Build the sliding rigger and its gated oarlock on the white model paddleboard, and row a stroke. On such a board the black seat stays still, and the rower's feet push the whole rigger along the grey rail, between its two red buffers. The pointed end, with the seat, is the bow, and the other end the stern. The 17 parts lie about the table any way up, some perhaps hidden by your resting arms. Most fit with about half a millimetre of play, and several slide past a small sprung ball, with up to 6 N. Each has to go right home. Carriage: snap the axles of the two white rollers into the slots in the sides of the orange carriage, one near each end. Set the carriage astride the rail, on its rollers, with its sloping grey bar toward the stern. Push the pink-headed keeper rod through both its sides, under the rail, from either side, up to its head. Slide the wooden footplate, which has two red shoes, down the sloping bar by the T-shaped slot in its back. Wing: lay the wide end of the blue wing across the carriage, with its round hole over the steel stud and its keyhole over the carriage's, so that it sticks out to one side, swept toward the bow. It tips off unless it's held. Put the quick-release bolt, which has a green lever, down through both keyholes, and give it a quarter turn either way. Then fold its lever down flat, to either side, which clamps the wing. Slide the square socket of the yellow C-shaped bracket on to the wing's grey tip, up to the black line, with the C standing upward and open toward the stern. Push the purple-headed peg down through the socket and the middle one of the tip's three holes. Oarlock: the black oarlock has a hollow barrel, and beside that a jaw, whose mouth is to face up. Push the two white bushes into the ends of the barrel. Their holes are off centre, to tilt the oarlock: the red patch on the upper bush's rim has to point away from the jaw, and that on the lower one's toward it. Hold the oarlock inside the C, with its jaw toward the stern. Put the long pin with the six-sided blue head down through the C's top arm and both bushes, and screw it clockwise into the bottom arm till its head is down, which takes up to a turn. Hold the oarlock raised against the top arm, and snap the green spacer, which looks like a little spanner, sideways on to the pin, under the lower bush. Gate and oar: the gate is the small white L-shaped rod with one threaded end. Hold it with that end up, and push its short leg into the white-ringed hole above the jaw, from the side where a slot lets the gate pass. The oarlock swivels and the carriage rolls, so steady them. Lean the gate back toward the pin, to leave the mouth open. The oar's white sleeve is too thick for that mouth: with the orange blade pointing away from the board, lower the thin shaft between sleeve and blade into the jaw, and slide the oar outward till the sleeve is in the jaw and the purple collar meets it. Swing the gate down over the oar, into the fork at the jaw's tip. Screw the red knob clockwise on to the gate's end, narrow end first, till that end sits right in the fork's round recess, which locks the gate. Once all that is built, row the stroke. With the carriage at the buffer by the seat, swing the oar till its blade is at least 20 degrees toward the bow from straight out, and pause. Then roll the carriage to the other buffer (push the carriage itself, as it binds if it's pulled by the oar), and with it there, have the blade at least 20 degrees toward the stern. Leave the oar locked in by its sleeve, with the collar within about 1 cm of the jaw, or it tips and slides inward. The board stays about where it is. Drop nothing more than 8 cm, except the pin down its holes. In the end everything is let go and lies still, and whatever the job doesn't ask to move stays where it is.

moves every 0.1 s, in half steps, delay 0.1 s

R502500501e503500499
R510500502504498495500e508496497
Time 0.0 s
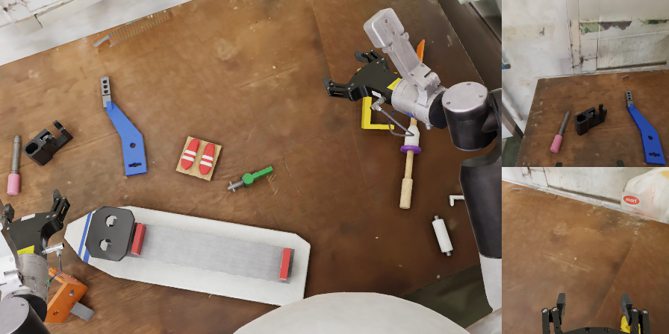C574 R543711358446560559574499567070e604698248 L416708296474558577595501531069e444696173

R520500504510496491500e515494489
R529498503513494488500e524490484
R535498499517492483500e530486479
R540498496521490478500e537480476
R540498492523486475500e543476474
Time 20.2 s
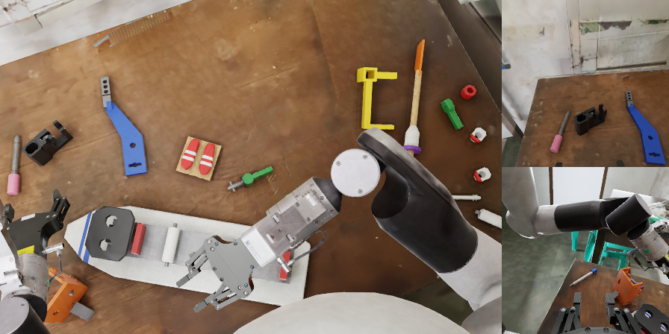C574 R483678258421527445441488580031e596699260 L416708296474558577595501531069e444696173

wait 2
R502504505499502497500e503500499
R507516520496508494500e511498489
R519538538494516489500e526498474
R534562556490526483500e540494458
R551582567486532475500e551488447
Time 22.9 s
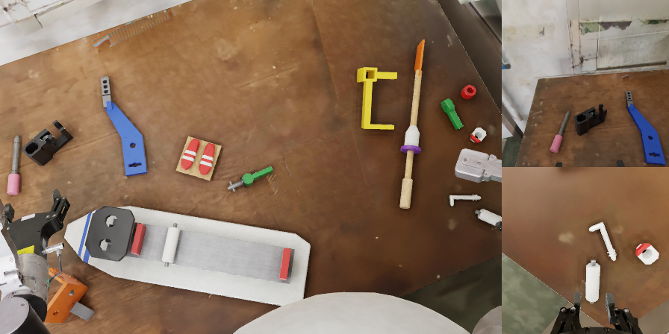C574 R616733296499600500542500591031e642643225 L416708296474558577595501531069e444696173

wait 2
R502512501
R500522500
R498528499
R497526501
R497518501
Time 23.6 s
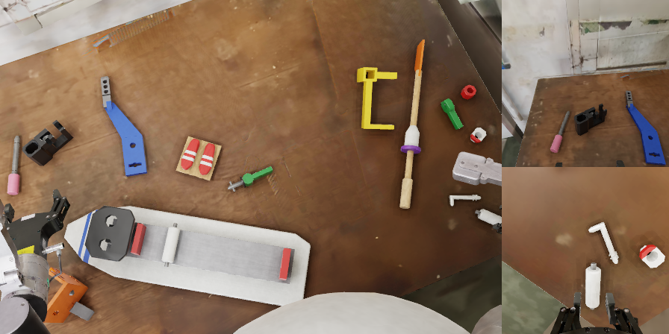C574 R617738296499600500542500591031e642644225 L416708296474558577595501531069e444696173

R497516501
R499516502
R499514502
R499510502
R497510501e497516503
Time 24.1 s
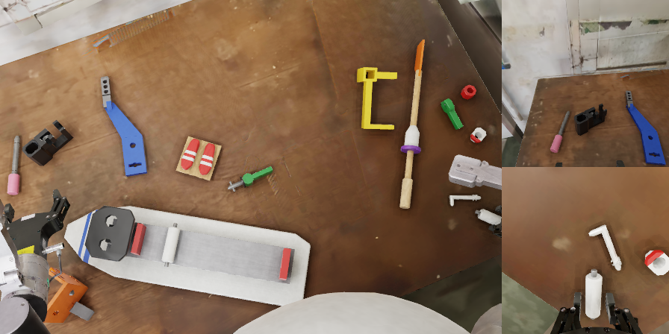C574 R617741296499600500542500591031e642646226 L416708296474558577595501531069e444696173

R497512501e497518503
R497510501
R499506502498500499490
R499504502499500497490
R499502502500500500472
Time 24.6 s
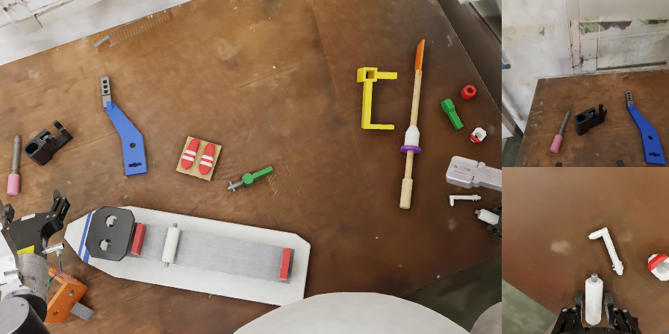C574 R617744296500600500542500591023e642648227 L416708296474558577595501531069e444696173

R498500499500500500476
R500500500500500500481
R498500499500500500481
R498500499500500500481
hold
R497486501
R497472501
R494462500
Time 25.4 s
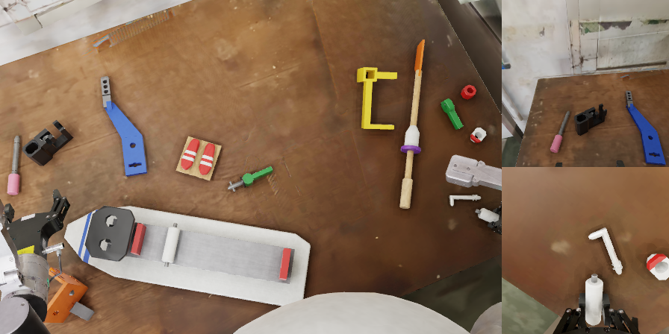C574 R616741296500600500542500591020e642647227 L416708296474558577595501531069e444696173

R486460499502496501490
R460474499503490503490
R436486498502488505490
R442492501500488504490
R440496504502488505490
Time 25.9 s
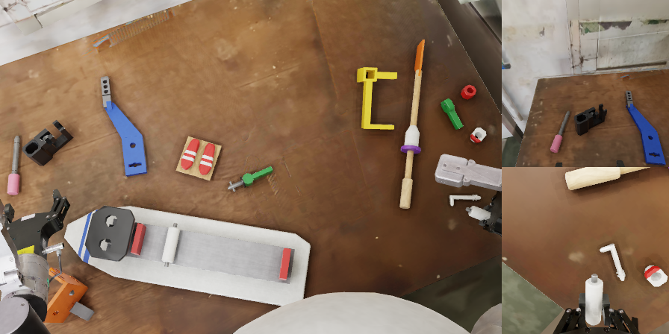C574 R608735296498600501537500593020e642646227 L416708296474558577595501531069e444696173

R430498503502486505490
R422498501502484505490
R452498502503490503490
R452498502502490505490
R437498501502488505490
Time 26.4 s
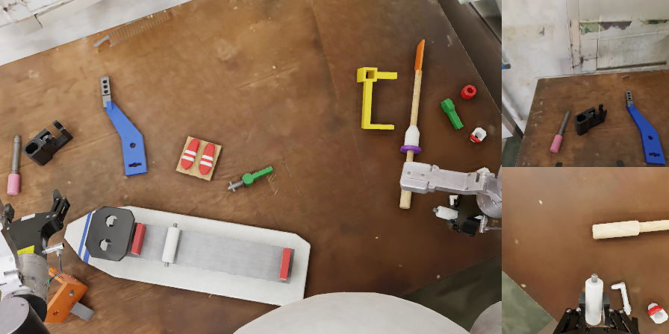C574 R592735296493600502526500596020e643648235 L416708296474558577595501531069e444696173

R424496502504484506490
R452498502503490503490
R452498502501490503490
R437498503502488505490
R423496504504484506490
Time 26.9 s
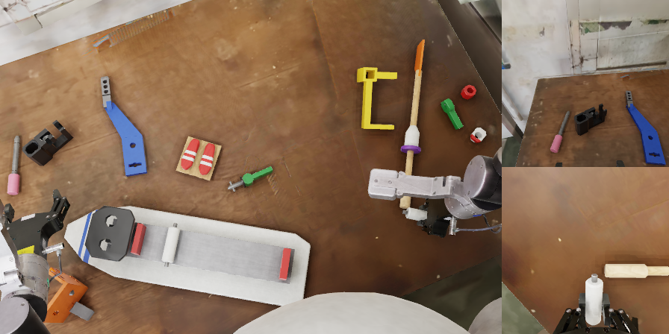C574 R579735296490599503518499598020e643650244 L416708296474558577595501531069e444696173

R454496503503490503490
R453492505503488503490
R437492501500484504490
R429488504502480505490
R433480506502476501490e478480594
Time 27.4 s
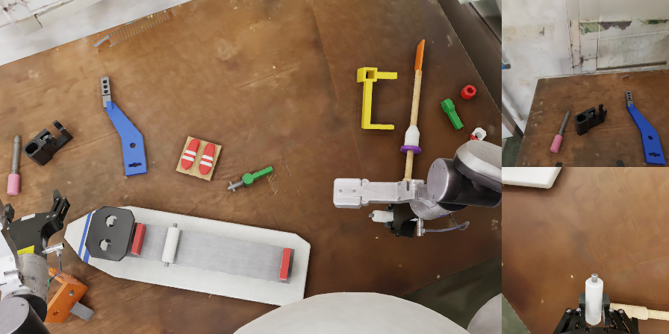C574 R562734295485599502504499600020e639652259 L416708296474558577595501531069e444696173

R432470503498472499490e468476603
R449470514503476499490
R444466517503476499490
R436462509498472499490
R439464513499476502490
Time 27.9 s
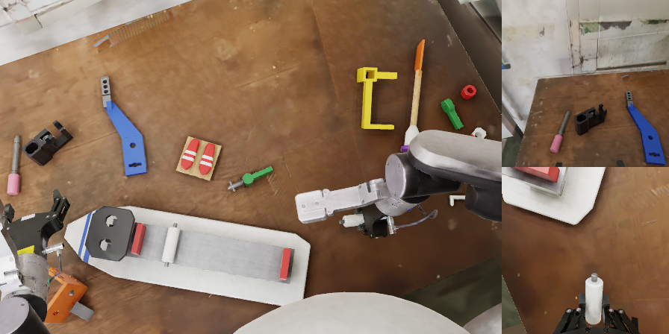C574 R548729293489599494480504598020e631653278 L416708296474558577595501531069e444696173

R437464514501476503490
R435464502497472501490
R442468505499478502490e451484564
R446466511500476500490
R439464508498472499490
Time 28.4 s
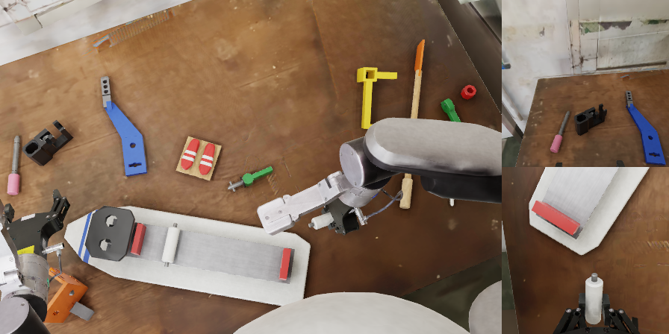C574 R536722292490599488461507592020e620655291 L416708296474558577595501531069e444696173

R447468509500476500490
R447468509501476498490
R439466502497472497490
R448468507500476500490
R447472505502476501490
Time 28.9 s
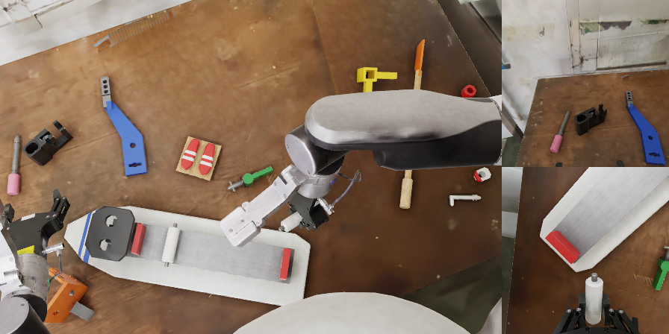C574 R522715292495598483441511580020e603646305 L416708296474558577595501531069e444696173

R439474495499470497490
R456480498501478498490
R459496495506476500490
R453510482506468500490e431472516
R448516475510464502490e421468514
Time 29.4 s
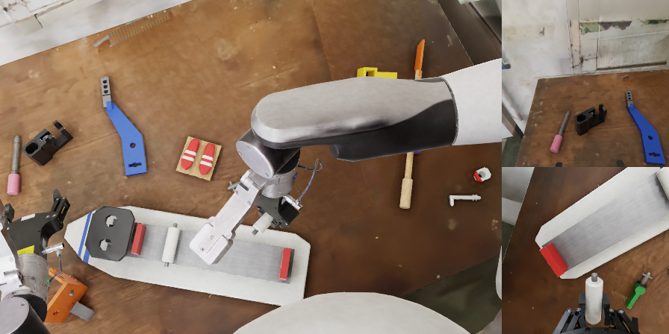C574 R509712290500599483424511564019e587639312 L416708296474558577595501531069e444696173

R450518480514464501490
R449522476513464501490
R448524473512464503490
R452522475510468502490e424474496
R459520478508472501490e432466493
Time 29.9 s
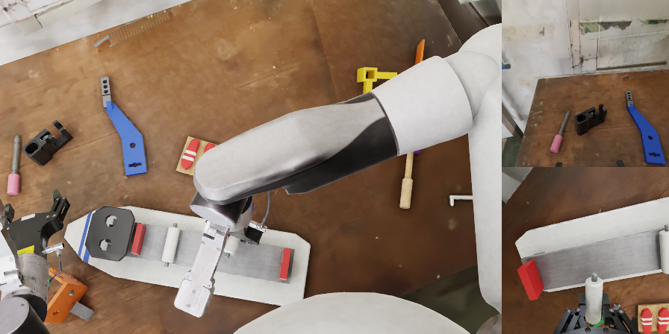C574 R495718282501600493406504534020e567634313 L416708296474558577595501531069e444696173

R469512492511478500490
R478512491506484500490
R481514493504488500490
R485514494504490500490e467474491
R490512494504492501490e471468491
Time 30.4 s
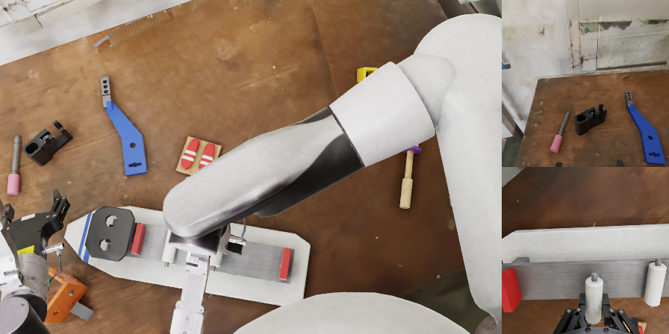C574 R489722278501600499402502520020e556630312 L416708296474558577595501531069e444696173

R492504503504494500490
R496508500
R497512501
R499514502502498501490e491490496
R499514502e489486496
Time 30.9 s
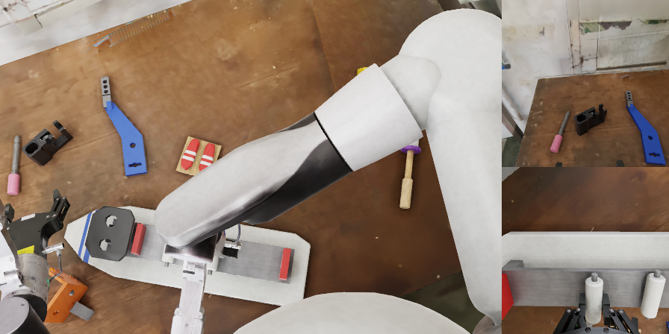C574 R488725278501600500401501517020e552627310 L416708296474558577595501531069e444696173

R500504504
hold
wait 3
R499502502
R499504502499500497490
R501504503
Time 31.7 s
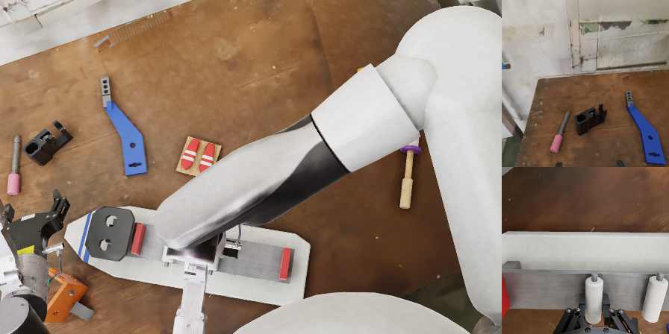C574 R487726279501600501401501516020e551626310 L416708296474558577595501531069e444696173

R504504501
R503506499e491490496
R503506499e489488496
R500502504
hold
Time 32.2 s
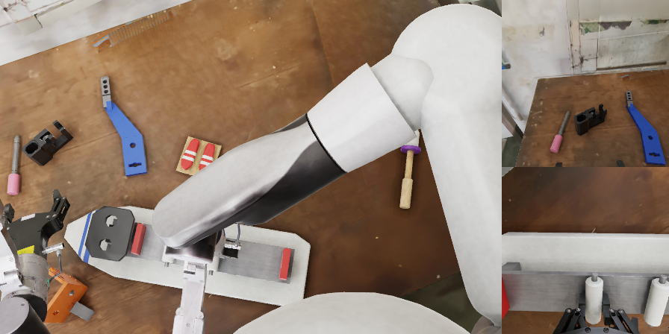C574 R488727279502600500401502516020e550624309 L416708296474558577595501531069e444696173

R499500502501500498509
hold
hold
hold
hold
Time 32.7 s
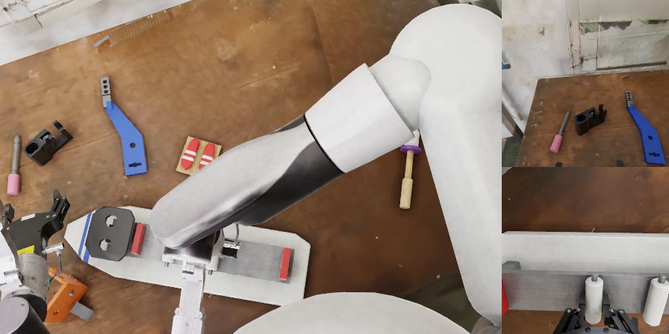C574 R488727279503600501401502516020e549624309 L416708296474558577595501531069e444696173

R502500501500502500514
hold
R501500498500500500496
R501500498500500500490
R501500498500500500493
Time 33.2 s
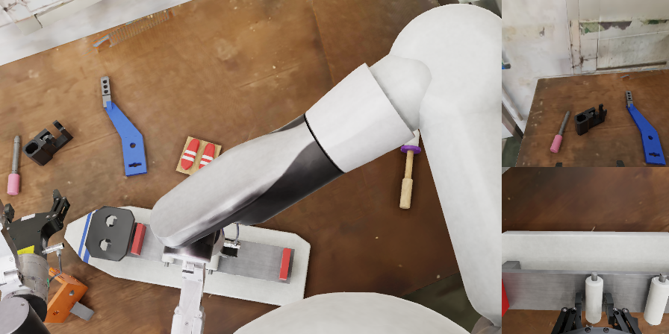C574 R488727279503600501401503517023e549624309 L416708296474558577595501531069e444696173

hold
hold
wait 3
R501500498500500500510
R500500500500500500510
R498500499498500499506
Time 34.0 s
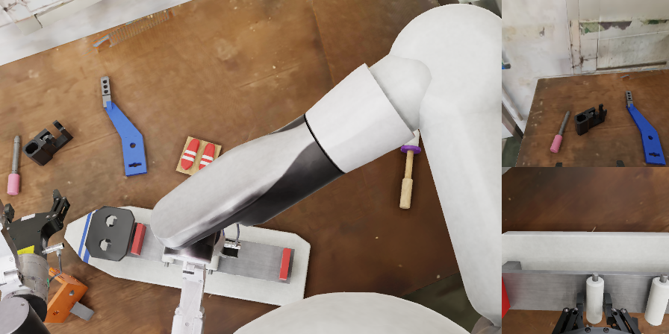C574 R488727279503600501401503517028e549624309 L416708296474558577595501531069e444696173

hold
hold
hold
hold
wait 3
L476502501492508503465
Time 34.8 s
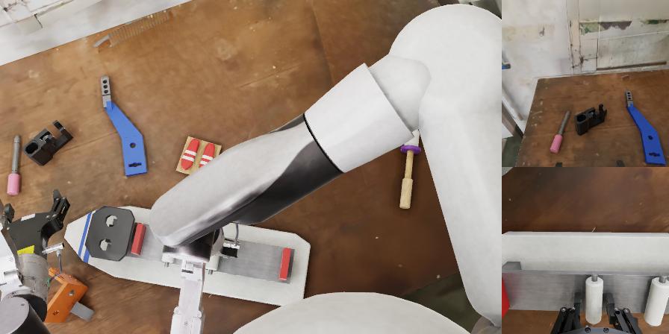C574 R488727279503600500401503517031e549624309 L416708296474558577595501531069e441694174

L452502502485514505465
L425496505481516510477
L422498506480518512494e385422508
L436496505486514509500e404424503
R500488500 L433498501483514510500
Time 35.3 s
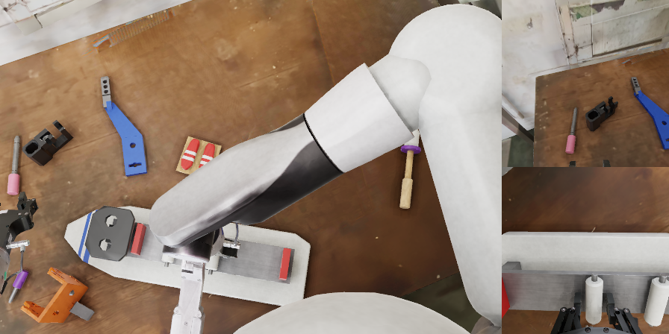C574 R488727279503600500401503517031e550624309 L403709297482568571598510516034e423682176

R500478500 L429500504481518510500
R499476502 L432494503486514509500
R502472507 L432494503484514509500e444422521
R506466513e516466498 L429500504481518510500e447418531
R504470512e514466497 L430492503485512511500
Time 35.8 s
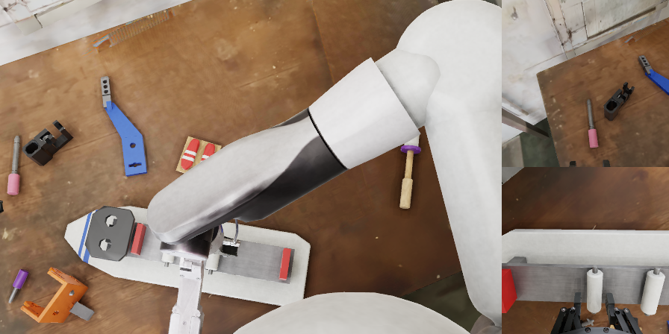C574 R488720279504600499402504517031e552621309 L388711298489578561599517496034e408665181

R516476534502504505500 L456486502486514509500
R531480551500506504500 L471486502484522509500
R528486548501506503500 L475484503488516508500
R530488549501506503500 L504476500493514508500
R538490556500506504500 L538474496493520506500
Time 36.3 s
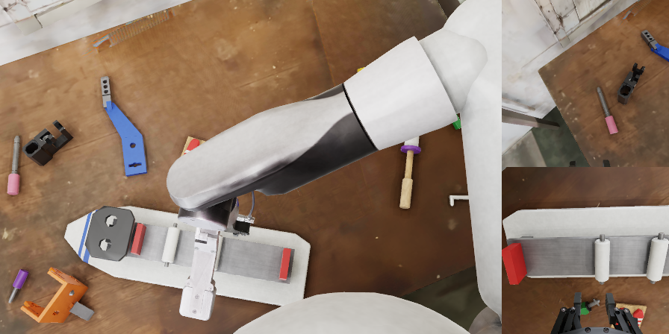C574 R494716289501600499402501520031e562616310 L382708298492585553595522479034e402654186

R540490563500508504500 L548472493493522508500
R534490554500508504500 L552470493492522510500
R530492549501508503500 L561466492493524508500
R527492541499506502500 L559468493493522506500
R516494526 L557468492493522508500
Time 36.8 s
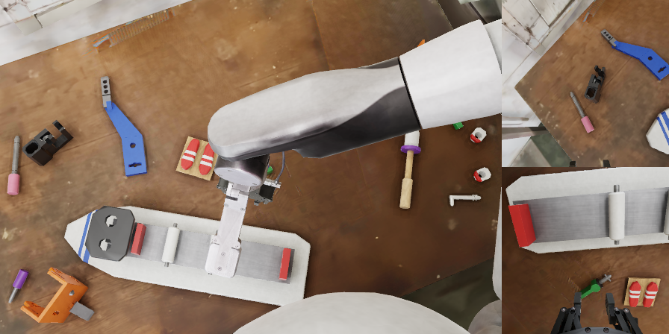C574 R502714302498600499403498526031e574614311 L397701295497588547587525458034e400649187

R506498513 L561468492492524510500
R500500504e495482496 L557468492493522508500
Re493480495 L559468493493522508500
R500496506 L562468495493524508500
R500498504 L562468496493524506500
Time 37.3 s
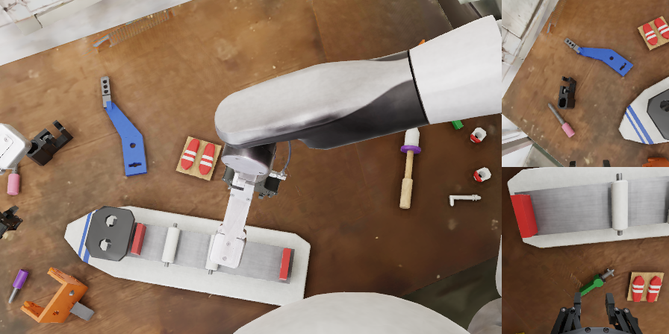C574 R503714303498600499404498527031e575613311 L413694292500592540574527439034e399643190

L561468494493524508500e495458524
L563470493492526510500e496452526
L552470493494522509500
L542488486493524512500
Re495488496 L539506477492530516500
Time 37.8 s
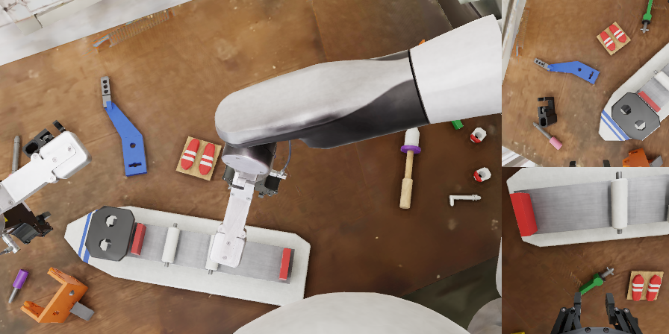C574 R503714303498600499404498527031e575612310 L426689290501594533560526424034e398636195

Re495486496 L528526468493532519500e500468500
L513542462492532520500e499468491
L502546458491530522500
L504546458493530523500
L506548457492530520500
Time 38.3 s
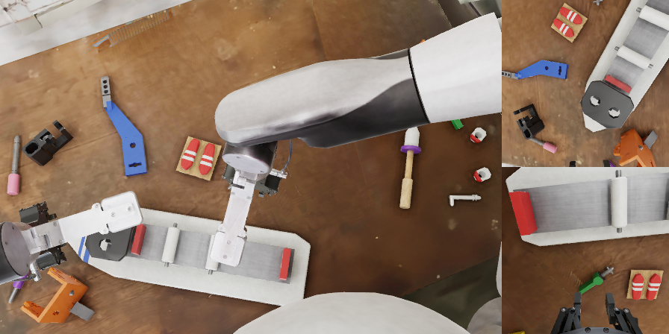C574 R503714303498600499404498527031e575611310 L430699280490596527527529408034e398630195

L507550455490530520500
L507552455490530520500e501480503
L509552454490530520500e502476507
L505546459491530522500
L507548460491532522500
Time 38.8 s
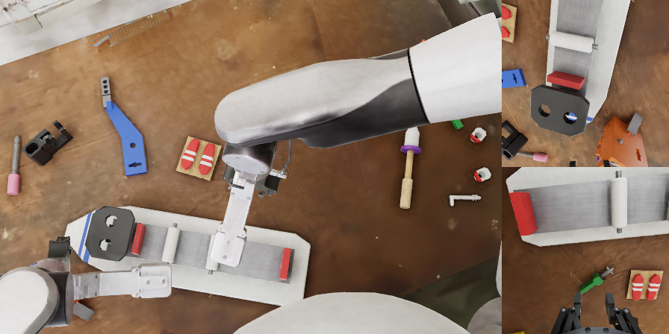C574 R503714303498600499404498527031e575611310 L431712270478595524496524403034e398628196

L509550456492532520500
L509552454490530520500
L510554452488530519500e505486541
L511550455488528519500e508486546
L503526475495518513500
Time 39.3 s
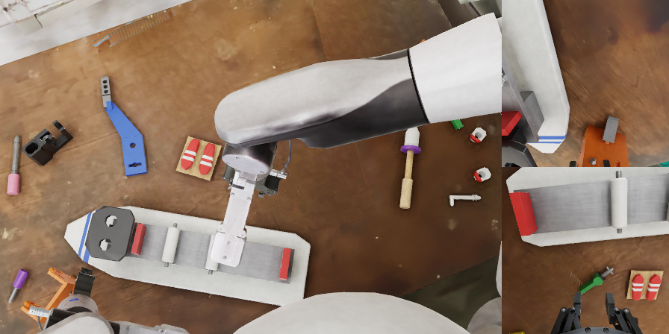C574 R503714303498600499404498527031e574611310 L432725260467591525466513407034e399628202

L507526477494516509500
L505528476496518511500
L507528472494516510500
L505524476494512509500
L503514486497506503500
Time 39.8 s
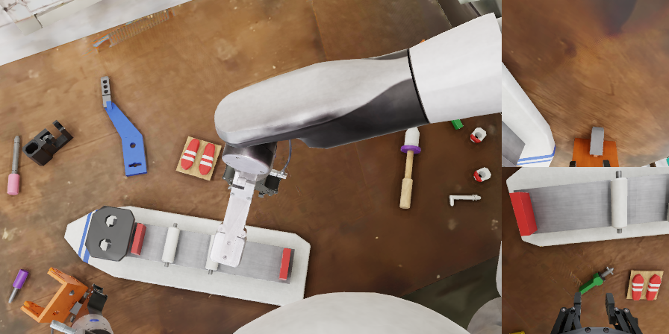C574 R503714303498600499404498527031e574611310 L433730255462589526454507412034e400628208

L504512489497506503500e499516497
L504512491499506504500e500518500
L503514486497506503500
L501512487496506505500
L503512488496506505500
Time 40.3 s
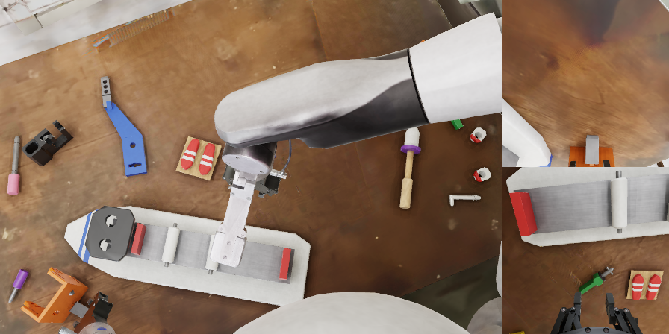C574 R503714303498600499404498527031e574611310 L434733252460588527448503415034e401631209

L502512490499506504500e500518500
L500508494e497518490
L499506491
hold
hold
